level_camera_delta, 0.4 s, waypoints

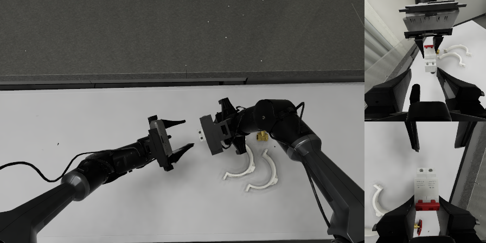R 95 609 249, -30 92 27, -32 -36 88, 34. L -5 587 224, 84 31 45, 29 44 -85, 61. Camera 726, -2 91 41, 100 2 0

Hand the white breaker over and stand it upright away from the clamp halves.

R493476511509501503466 L507495501501501495500
